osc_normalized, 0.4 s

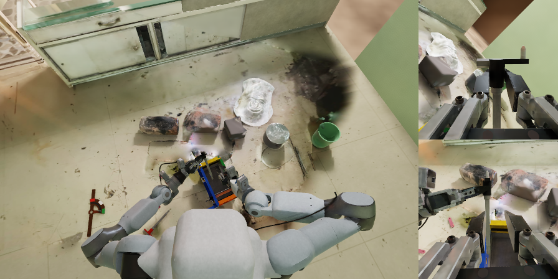R 390 -51 387, 68 48 -55, 53 -84 -7, 25. L 474 27 329, 70 -71 3, -51 -47 72, 19. Camera 46 15 1509, 41 -2 -91, 0 -100 2

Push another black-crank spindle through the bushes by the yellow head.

[0.000, 0.000, 0.000, 0.000, 0.000, 0.000, 0.48, 0.004, -0.032, 0.092, -0.061, -0.011, 0.013, 0.90]
